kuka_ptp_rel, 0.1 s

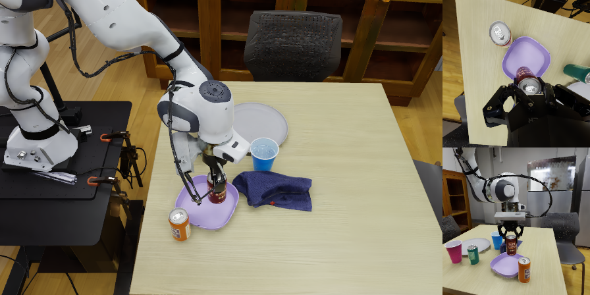R joints -12 21 -5 -127 3 148 -31, 523 -159 141, -1 1 -100, -19 98 1, 58. Camera 542 -783 1003, 0 66 -75, 100 0 0

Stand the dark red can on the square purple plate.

PTP_REL {A1 0.06, A2 1.20, A3 0.00, A4 0.26, A5 0.27, A6 0.93, A7 -0.17}
GRIP(30.2)
